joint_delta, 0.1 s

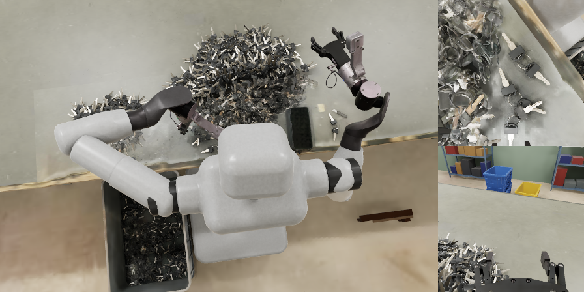R joints -7 17 30 -126 11 47 39, 466 -321 248, 93 28 -24, 29 -96 2, 71. L joints -89 52 113 -124 -1 34 -65, 280 163 38, -1 -2 -100, -80 60 -1, 41. Camera -52 95 1350, 18 -3 -98, -12 -99 0

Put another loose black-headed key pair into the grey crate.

L502475520498489526522501
